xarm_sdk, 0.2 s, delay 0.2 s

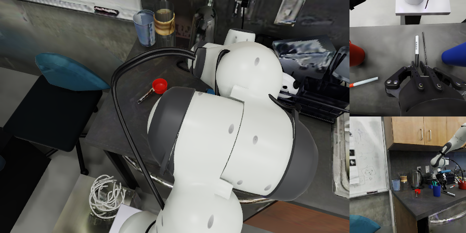R 456 -15 39, -45 0 -89, 4 100 -2, 26. Camera 14 -17 836, 47 17 -86, 31 -95 -2
arm.set_servo_cartesian([455.6, -15.4, 38.7, -178.8, -26.9, 177.3])
arm.set_gripper_position(245)

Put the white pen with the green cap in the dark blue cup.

arm.set_servo_cartesian([448.3, -62.0, 98.8, -171.1, -14.2, 173.8])
